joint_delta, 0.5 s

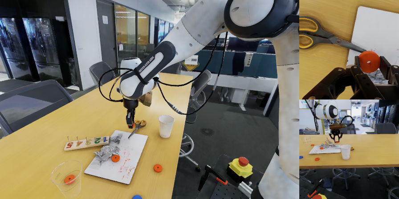R joints -6 22 9 -115 -7 139 -31, 610 22 93, 2 -2 -100, -63 78 -3, 37. Camera 115 451 547, 59 -68 -42, -74 -67 3

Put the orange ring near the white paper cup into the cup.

R441370480381554480471463
